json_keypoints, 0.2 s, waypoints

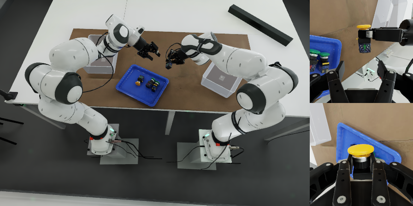R 446 -47 182, 12 66 -75, -14 -73 -67, 31. L 413 44 258, -12 -70 -70, -14 -69 71, 66. Camera -301 4 1078, 43 3 -90, 5 -100 -1
{"right": {"points": [432.0, -125.6, 271.1, 449.6, -28.3, 198.6, 442.6, -65.5, 164.7]}, "left": {"points": [427.2, 128.6, 341.9, 407.2, 14.7, 288.3, 418.9, 73.7, 227.2]}}

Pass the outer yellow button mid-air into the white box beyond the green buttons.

{"right": {"points": [432.1, -188.5, 290.0, 446.3, -113.2, 197.2, 443.0, -129.3, 185.8]}, "left": {"points": [421.7, 138.4, 346.5, 399.9, 25.4, 291.7, 411.9, 84.8, 231.3]}}
